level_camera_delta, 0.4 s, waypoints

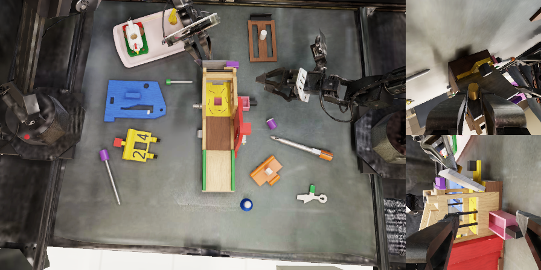R 161 785 344, -85 42 32, 45 89 2, 62. L 7 794 405, 44 46 -77, 87 -44 23, 15. Camera 863, 0 97 25, 100 0 0

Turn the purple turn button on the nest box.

R500500500500500500501 L500497491522502502493
